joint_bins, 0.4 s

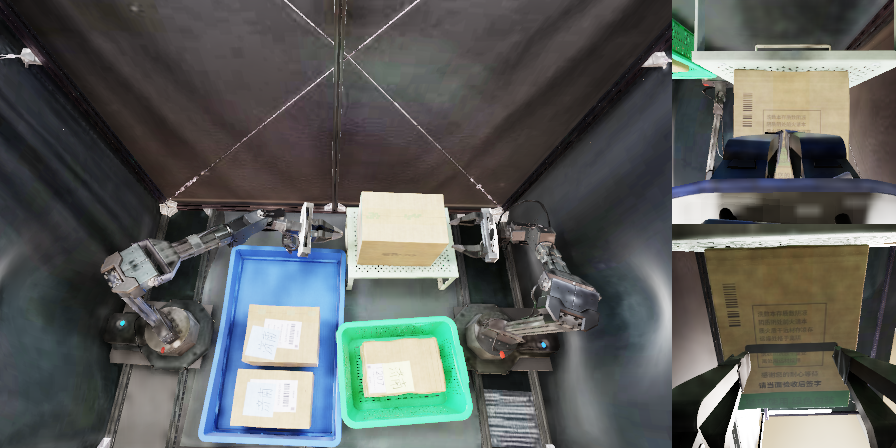R joints -110 -7 47 72 99 46, 246 -338 231, 3 99 -14, -100 3 -1, 64. L joints 44 8 19 -93 41 -70, 243 -11 228, -2 -94 -33, 100 -2 -1, 0. Camera -166 8 1139, 44 -1 -90, 1 -100 2

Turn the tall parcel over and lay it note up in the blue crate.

149 124 133 141 114 131 255 117 139 113 127 115 122 0
